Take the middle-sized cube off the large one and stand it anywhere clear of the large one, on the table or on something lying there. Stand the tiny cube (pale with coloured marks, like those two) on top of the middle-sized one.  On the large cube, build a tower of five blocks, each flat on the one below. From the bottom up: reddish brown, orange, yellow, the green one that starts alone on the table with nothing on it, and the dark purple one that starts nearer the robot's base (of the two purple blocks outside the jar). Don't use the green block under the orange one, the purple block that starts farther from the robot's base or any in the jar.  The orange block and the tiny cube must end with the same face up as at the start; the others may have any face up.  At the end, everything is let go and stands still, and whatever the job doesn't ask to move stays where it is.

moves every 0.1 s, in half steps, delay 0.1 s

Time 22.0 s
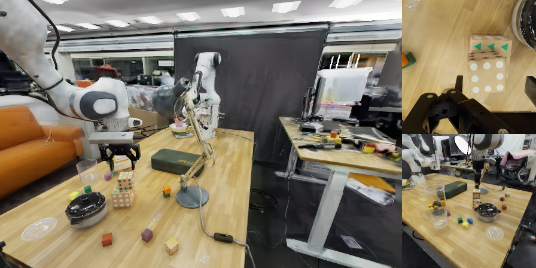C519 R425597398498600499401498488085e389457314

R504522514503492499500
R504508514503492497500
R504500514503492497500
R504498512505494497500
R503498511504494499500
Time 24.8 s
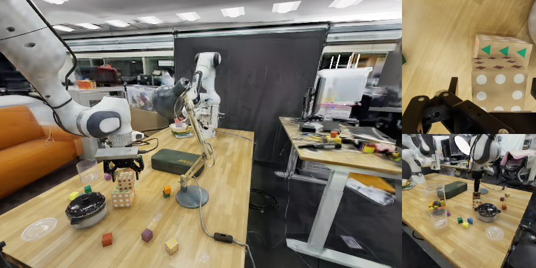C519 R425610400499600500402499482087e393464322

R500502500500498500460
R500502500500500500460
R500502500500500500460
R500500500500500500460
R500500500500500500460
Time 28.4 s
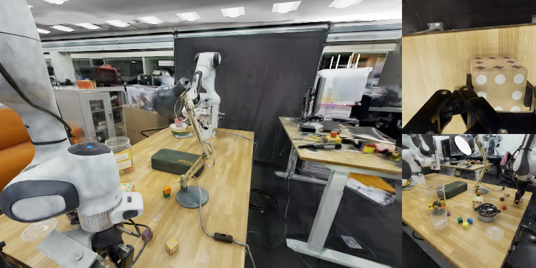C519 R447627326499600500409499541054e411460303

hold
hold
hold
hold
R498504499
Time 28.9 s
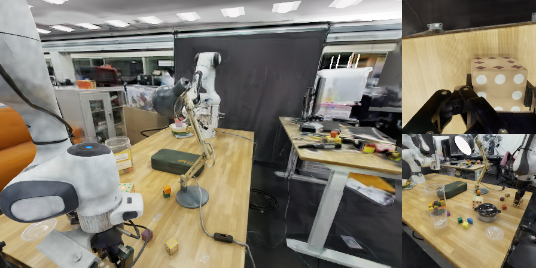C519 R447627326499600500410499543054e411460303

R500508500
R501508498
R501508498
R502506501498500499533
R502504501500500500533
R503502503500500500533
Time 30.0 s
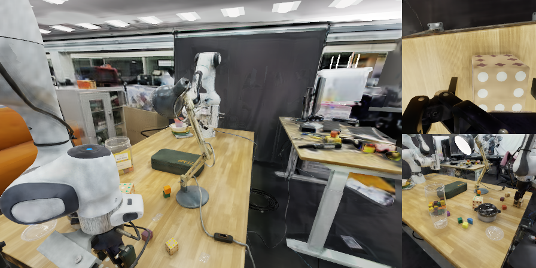C519 R448627326500600501410500543087e410460303

R511410506
R521408513
R555426531499508502500
R587446548497518501500
R616466562497528503478
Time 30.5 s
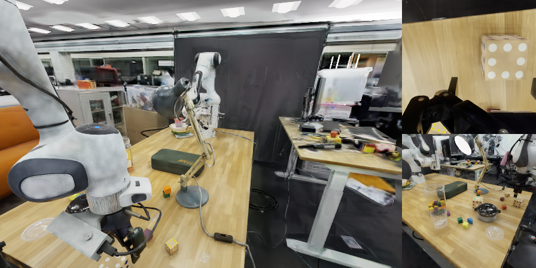C519 R456615331501600502410500545087e405455300

R633480570495534503478
R628500564495536503481
R620518557492540504491
R586546539492538504500
R559566526492538504500
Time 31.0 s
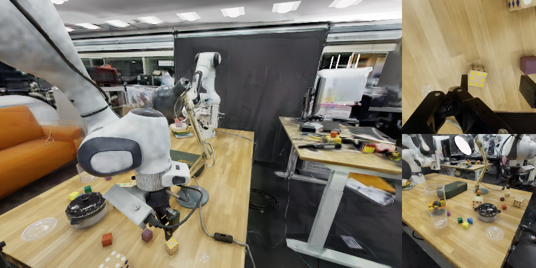C519 R478612343501600503422499562065e409460305

R529568514492532504500
R513562506495526503500
R507538504496516501500
R505518504498512499500
R504504506498508499500
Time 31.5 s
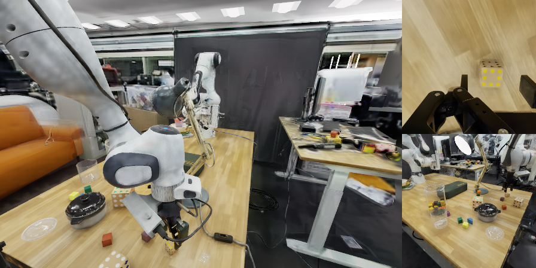C519 R481622344499600501430499571065e415468311

R503496505498506499500
R501494504
R499496502
hold
hold
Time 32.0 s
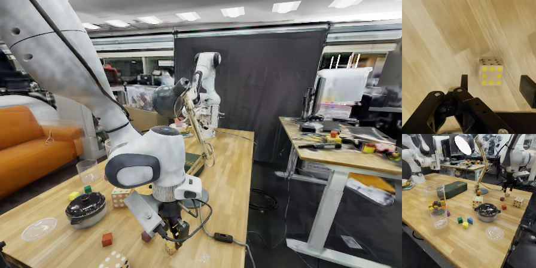C519 R482622345500600501432499573065e415469311

R501498496
R499498496
R499498496
hold
hold
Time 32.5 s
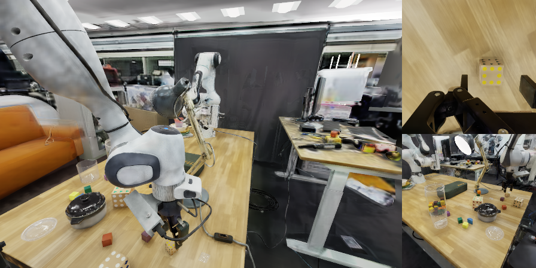C519 R482622344500600500432500574065e415469312

hold
hold
hold
R499514502
R497530501
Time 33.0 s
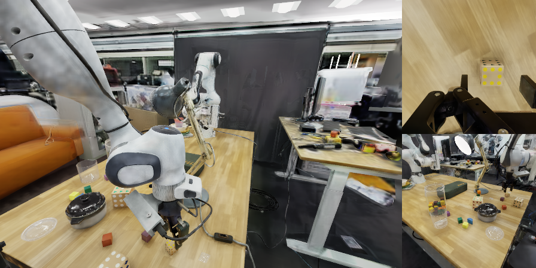C519 R482622344500600500432500573065e415469312

R497544501
R499556504
R504552508
R506546508
R508536509
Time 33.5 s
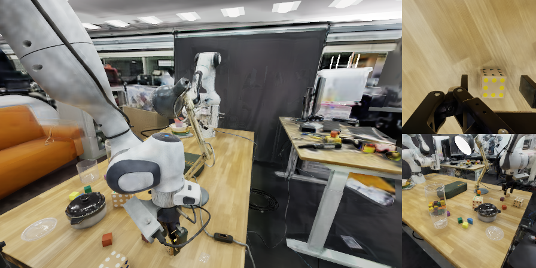C519 R480628343499600498431501573065e417472314

R509526510505500497500
R509518510505500497500
R508514509507500498500
R508510509507500498500
R506510508505500497500
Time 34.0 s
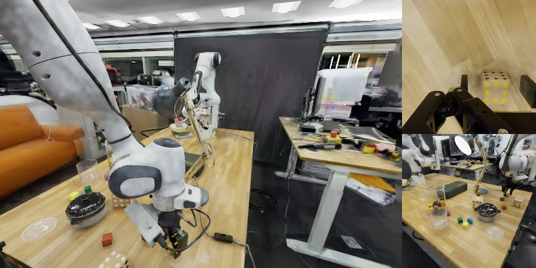C519 R481631344499600498431501573065e418474315

R506510506505500497460
R506510508505500497460
R504510506505500497460
R503508503504500499460
R502504501503498499460
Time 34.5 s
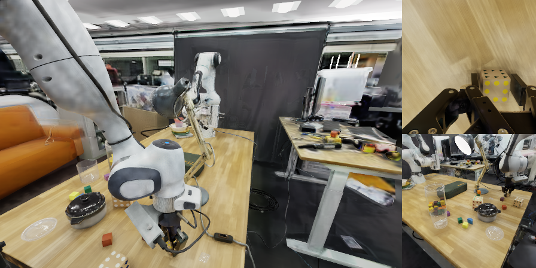C519 R481632344500600499432500573033e419475314

R502500501502498501467
R500500500500498500470
R499500502500500500470
R497500501500500500470
hold
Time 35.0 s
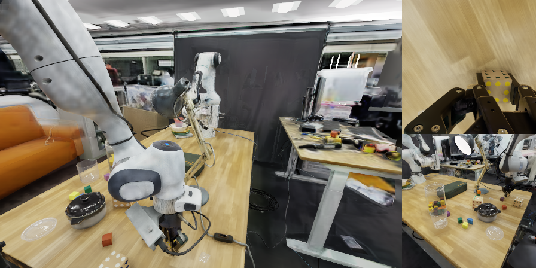C519 R482632345500600500431500573029e419474314

R497482501
R498464499
R489432496
R479402489
R434378463497492501490
R392364438497486503490
R351372416497476503490
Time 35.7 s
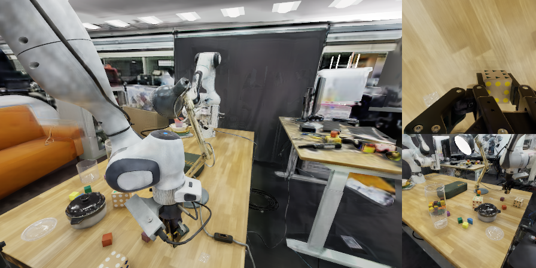C519 R480621344502600502430500571029e414467310

R324384401497470503490
R323418399497464503490
R332446404497462501490
R369488425500462500490
R403520442500464500490
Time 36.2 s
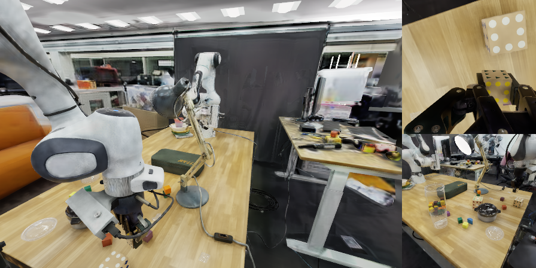C519 R454609330499600500417499555029e400452298

R442534466500472500490
R469542479500480500490
R487534487500488500490
R495526490500494500490
R496518492
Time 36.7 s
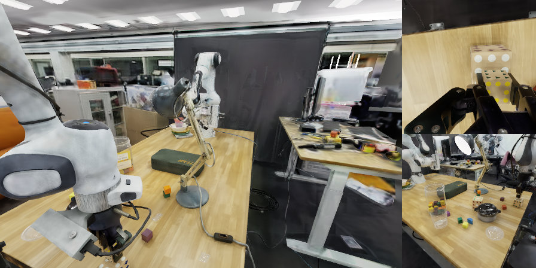C519 R447616326499600500410499543029e400452298

R497510495
R499504497
hold
hold
hold
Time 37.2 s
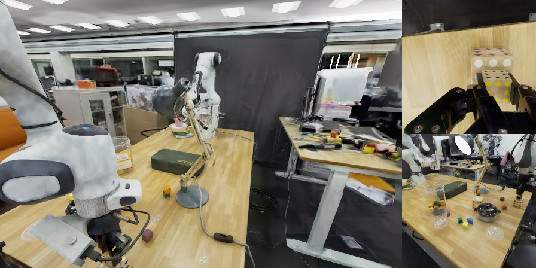C519 R447617326499600500410499543029e402453299

R499504496
R498508493
R496510492
R496508494
R497506495498500499536
R497504497498500499536
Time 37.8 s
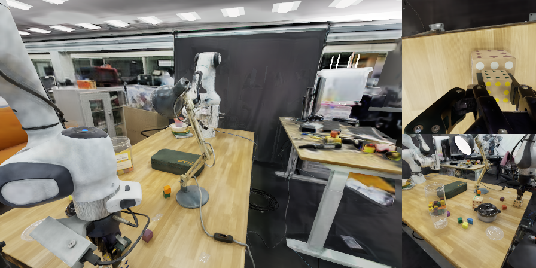C519 R447618325499600500410499543029e403454299

R498502499498500499536
R498502499500500500528
R498484499500500500519
R498468499500500500510
R498438499
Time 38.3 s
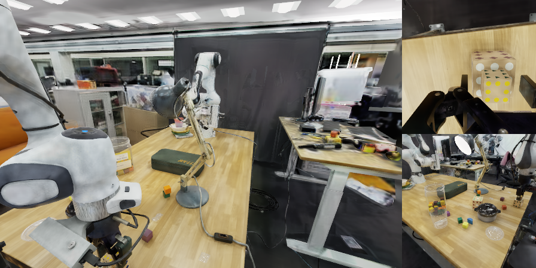C519 R447618325500600500410500543066e401453298

R496412501
R473402523499506502500
R452404543499514502500
R417436578499534502500
R394470604499550502500
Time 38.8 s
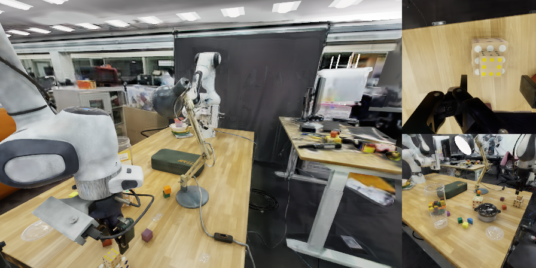C519 R446606332501600500412500547066e394449295

R389516604499568502500
R395554600497580503500
R428580569497584501500
R459598545497586501500
R488592523497572501500
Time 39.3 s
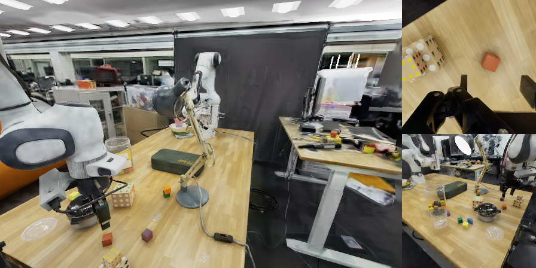C519 R428612349500600501441499581066e389451302

R501580511496558501500
R506552506497536501500
R504528506498522499500
R502510507500512500500
R500500506502508501500
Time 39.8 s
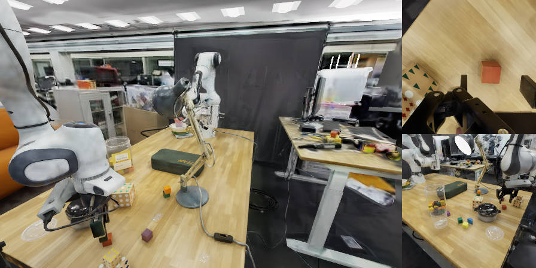C519 R428622350501600500460501592066e393457313

R498498506501508503500
R496498505499506502500
R497498503
R496498501
R496500499
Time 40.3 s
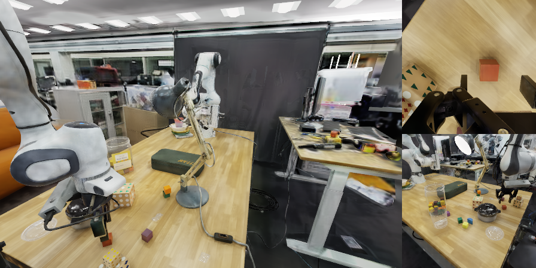C519 R429622351501600500463500593066e393458313

R494500498
R496498499
hold
hold
hold
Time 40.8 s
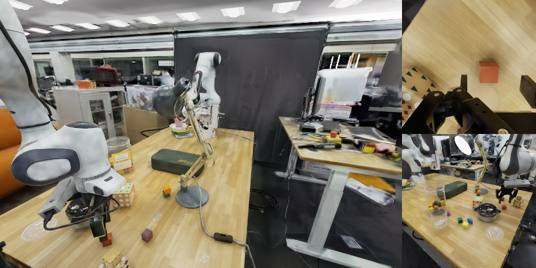C519 R428622351500600500463500593066e393458313

hold
hold
hold
hold
hold
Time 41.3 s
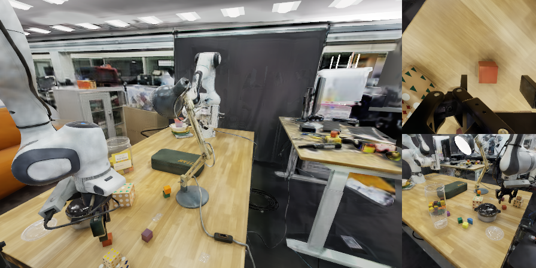C519 R428622351500600499463501593066e393458313

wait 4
R499516497
R499532497
R499548496
R501560496
R504562499
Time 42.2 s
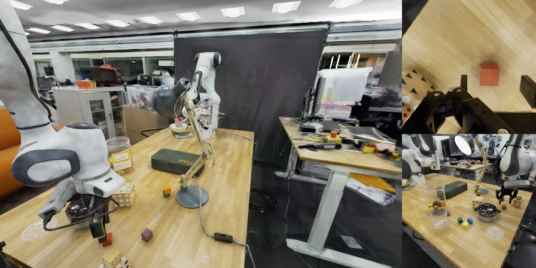C519 R427624350499600499463501593066e394459315

R508556503
R508546507
R508538509
R508530509
R508524507
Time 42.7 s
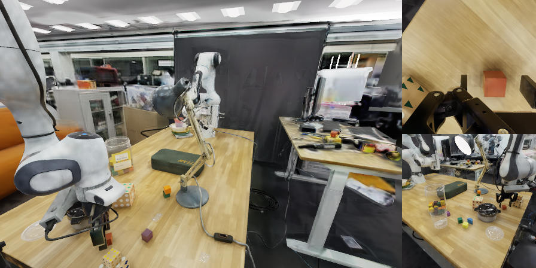C519 R427629349499600498463502593066e398463318

R506520506
R506518506
R506518506504500499460
R506520506504500499460
R506518502503500499460
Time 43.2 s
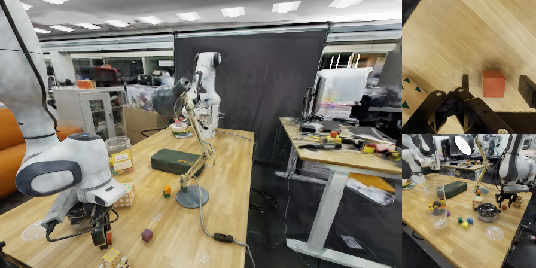C519 R428630350500600499463501593053e399464319

R504516499503498499460
R502508501501498498460
R499502502500498500466
R499498502500500500474
R499498502500500500474
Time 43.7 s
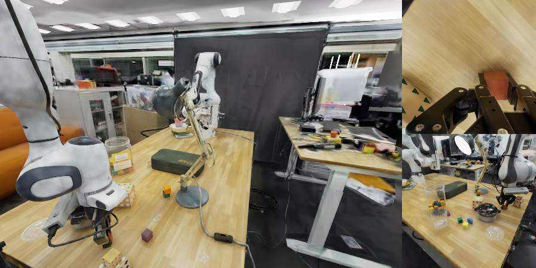C519 R428632350500600500463500593025e400465319

R498498499500500500474
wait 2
R498482499
R498466499
R497434508
R496406513
R487382551499504502490
R476370585499510502490
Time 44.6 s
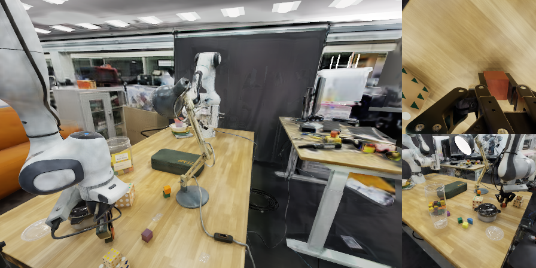C519 R430625353501600500462500593025e395461317

R466374619499516502490
R464384640499520502490
R470408646497524501490
R478430647496528501490
R488460631494530500490
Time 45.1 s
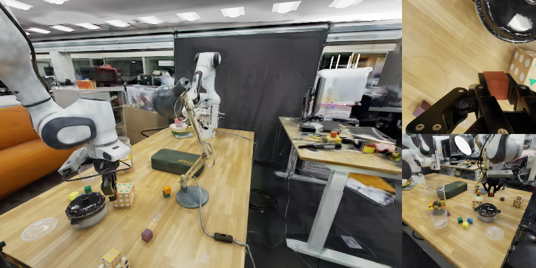C519 R423606381499600503471497596025e383455314

R494484618492530497490
R504524583491528497490
R509554556491526497490
R513566525491522497490
R511564510492518497490
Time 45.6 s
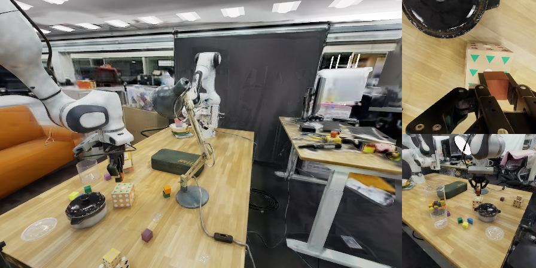C519 R420607397499600501485498599025e381460321

R509544505496514499490
R506526506499510497490
R504512508501508498490
R504504508501506498490
R503500505500506500490
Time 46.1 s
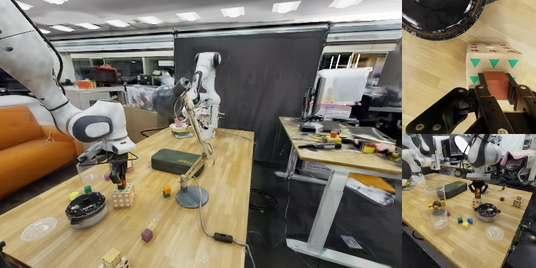C519 R421613397499600500488500599025e382465326

R503498503500506500490
R503498503500506500490
R504498501500506500490
R504498501500506500490
hold
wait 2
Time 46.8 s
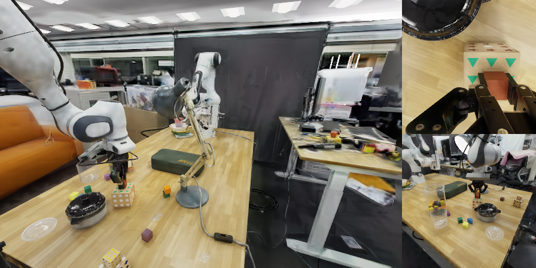C519 R422613398499600500490500600025e382465326

hold
hold
hold
R499504497
R497510497
R499510496
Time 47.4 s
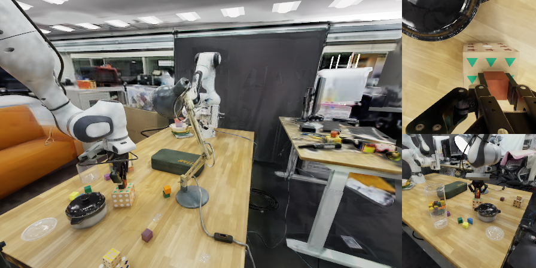C519 R421614398499600500491500600025e382465326

R499510497
R501506498499500497536
R502504501501500498536
R502502501501498498536
R502502501501498498528
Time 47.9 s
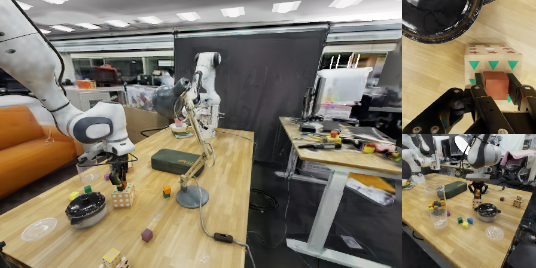C519 R421615397499600499491500600043e382465327

R502486501501498498519
R502468501501498498510
R502440501
R501412496
R518400485498498499500
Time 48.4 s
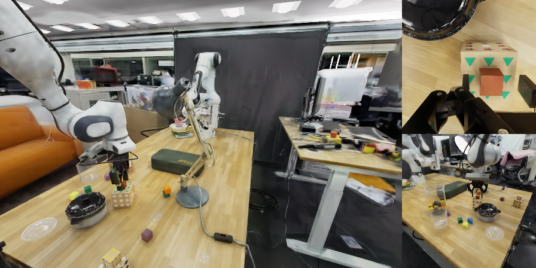C519 R422611399500600501490499600062e382464325

R532398473499496497500
R572430456498488493500
R601464443497482489500
R628500457499472485500
R650520481501464479500
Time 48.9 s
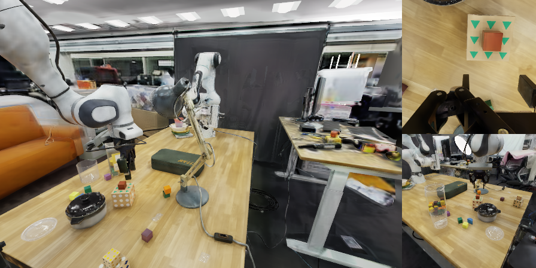C519 R436600396506600502485499599062e384461321

R647534520504460476500
R638544553504458474500
R604562560506458475500
R576574557506460477500
R546574539504468482500
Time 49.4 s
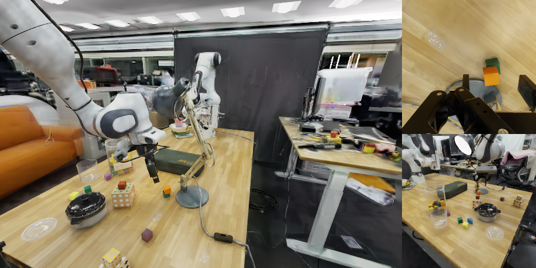C519 R460607401520598509463499593062e391468326

R530562525503474486500
R520536515503482492500
R513514511501486496500
R510498508501490498500
R509490505501492498500
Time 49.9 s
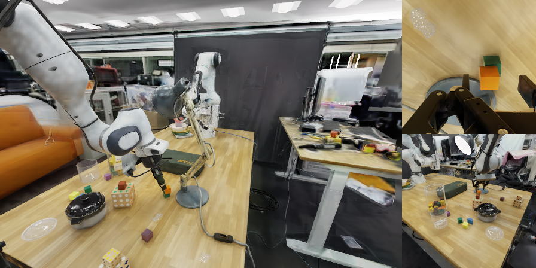C519 R463616404524596512456500590062e394475332

R508490503501492498500
R506492500499494497500
R504494499
R503496499
R501496498
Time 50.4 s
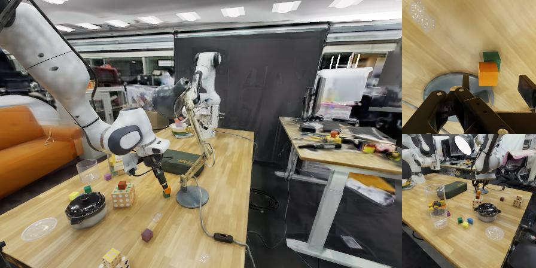C519 R463615405525596513453500588062e395476332

R501496496
R501496496
R501496496
R499498496
R499498497
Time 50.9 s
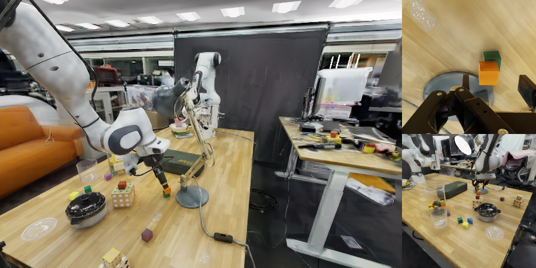C519 R464615404525596513453500588062e395476332

R496498499
R496498499
R496498499
R498506499
R502514501
R506526502
R508538503
R511546504
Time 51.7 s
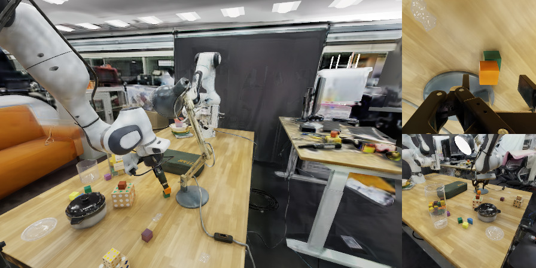C519 R464616404525596513453501588062e395476333

R514552509
R516550514
R518546516
R515538518
R511532516
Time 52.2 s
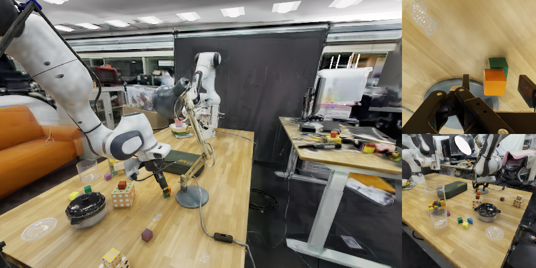C519 R465621404525596511453502588062e395479334

R509526516
R508522515
R506520515
R506518513
R504518512505500504460
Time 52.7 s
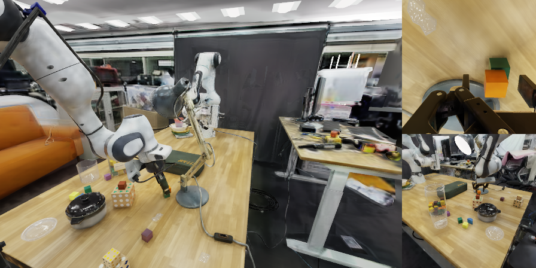C519 R465622404525596511453502588062e396481335

R505518510503500503460
R506514506504500501460
R504508506502500501460
R499502504500500500461
R495498503500500500470
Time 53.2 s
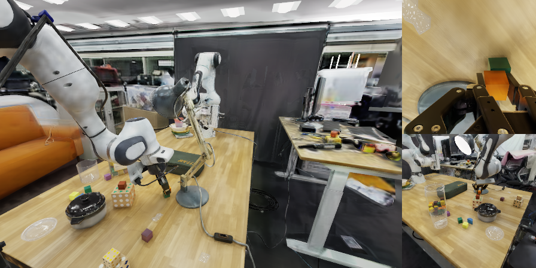C519 R467625406525596513453500588026e399483336

R494498500500500500473
R497498497500500500473
R497498497498500499473
R497498497
R497498497
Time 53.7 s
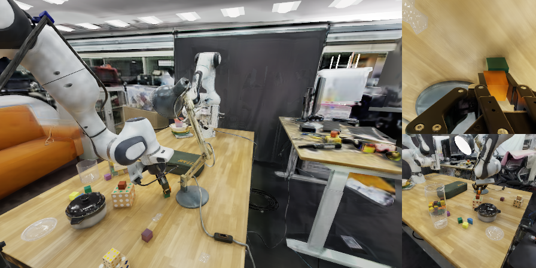C519 R466625406524596514453500588026e399483336

R499498496
R500498494
R503498492
R501500492
R500500494
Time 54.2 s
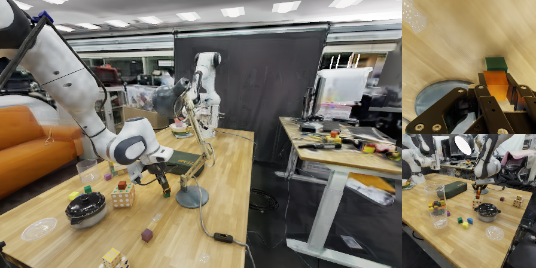C519 R466625406525596513453500588026e398483336

R497500495
hold
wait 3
R494482498
R491468497
R482444492
